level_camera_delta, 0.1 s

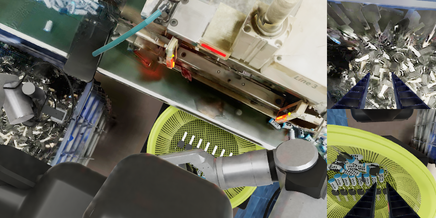R 37 1123 16, 4 100 6, -90 1 43, 22. L -411 1280 195, 0 100 0, -34 0 -94, 45. Camera 1051, 0 99 16, 100 0 0

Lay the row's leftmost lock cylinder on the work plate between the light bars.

R499503500500500500499 L500500500500500500501
